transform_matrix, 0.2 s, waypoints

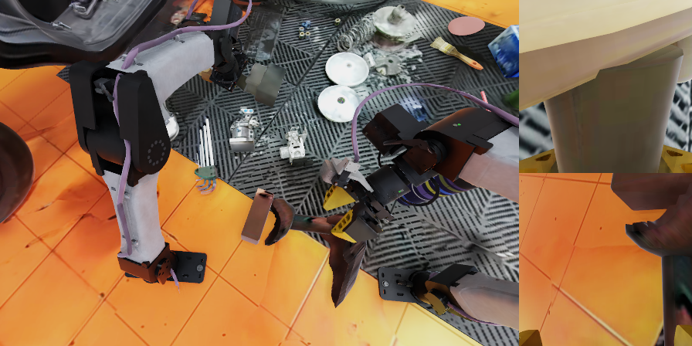R 130 -67 148, -50 66 -56, 76 2 -65, 66. L 547 191 58, 49 0 -87, 78 -46 43, 40. Camera 78 61 563, 31 6 -95, 7 -100 -3
right matrix: 0.414 0.763 -0.496 0.130 0.749 0.024 0.663 -0.067 0.518 -0.646 -0.561 0.148; gripper: 0.066
left matrix: 0.400 0.775 0.488 0.547 0.888 -0.459 0.002 0.191 0.226 0.433 -0.873 0.058; gripper: 0.040

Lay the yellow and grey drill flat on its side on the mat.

right matrix: 0.420 0.763 -0.492 0.129 0.745 0.020 0.666 -0.067 0.518 -0.646 -0.560 0.148
left matrix: 0.304 0.811 0.500 0.566 0.944 -0.328 -0.041 0.212 0.131 0.484 -0.865 0.098; gripper: 0.000
